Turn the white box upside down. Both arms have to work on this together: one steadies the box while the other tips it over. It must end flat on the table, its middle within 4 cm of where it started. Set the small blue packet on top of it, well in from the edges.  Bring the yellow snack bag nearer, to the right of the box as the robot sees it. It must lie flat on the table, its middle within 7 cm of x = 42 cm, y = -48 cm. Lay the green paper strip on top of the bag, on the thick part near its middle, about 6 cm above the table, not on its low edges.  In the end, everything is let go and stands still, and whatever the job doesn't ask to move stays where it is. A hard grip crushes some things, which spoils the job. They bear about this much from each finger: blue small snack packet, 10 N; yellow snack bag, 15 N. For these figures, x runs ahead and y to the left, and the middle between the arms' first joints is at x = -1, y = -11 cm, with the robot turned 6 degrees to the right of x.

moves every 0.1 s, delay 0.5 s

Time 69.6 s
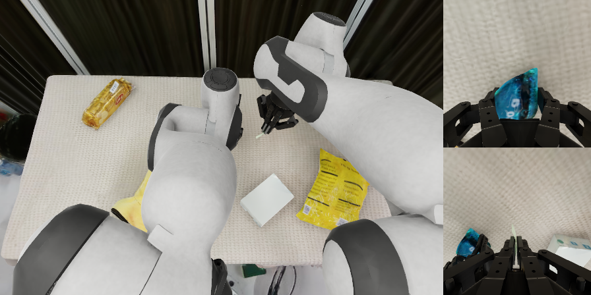C569 R534690338475593471575500433003e555579248 L500712339499600502598501481057e479583243

L500484499499524500500
L501482498498527499500
L501478496498528499500
L500475494498529498500
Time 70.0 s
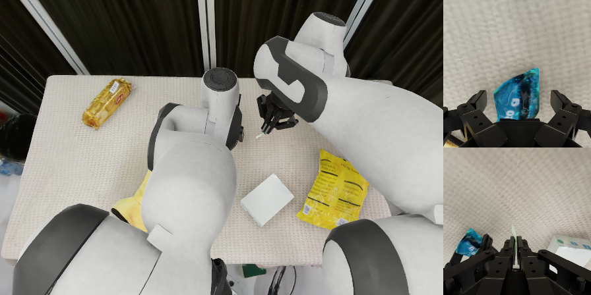C569 R534690338475593471575500433003e555579248 L500712340498600502598502480084e479583243

L499474492497529499500
L498474490497529499500
L498477490497529499500
L499481490497529499500
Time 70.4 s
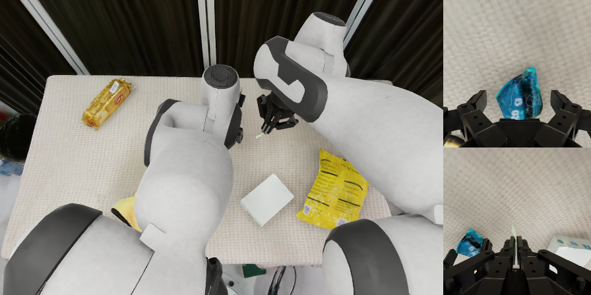C569 R534690338475593471575500433003e555579248 L499709341498600503590503457084e477581243

L499486490497529499500
L499490490497529499500
L499493491497521500500
L499494491497512500500
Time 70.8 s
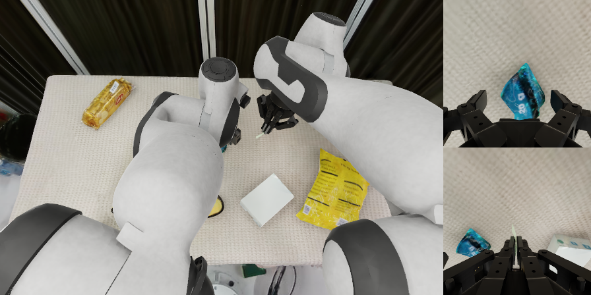C569 R534690338475593471575500433003e555579248 L499703341499600503575503433084e474578243

L499494492497506500500
L500494492497504500500
L499494493497503500500
L499494493498503500500
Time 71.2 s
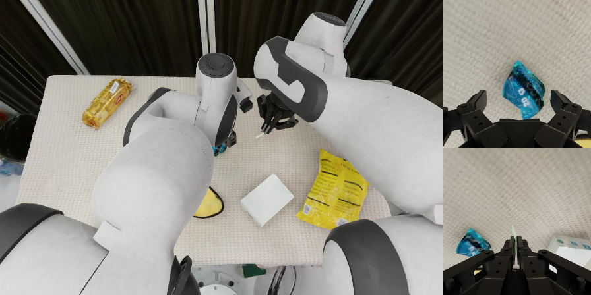C569 R534690338475593471575500433003e555579248 L499701341501600502554502416084e471576243

L499494495
L499495496
L499498497
L499500498
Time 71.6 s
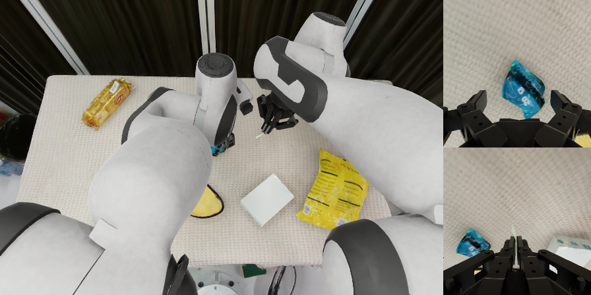C569 R534690338475593471575500433003e555579248 L499701340500600502551501414084e470575243

hold
L500502500
hold
L501501502
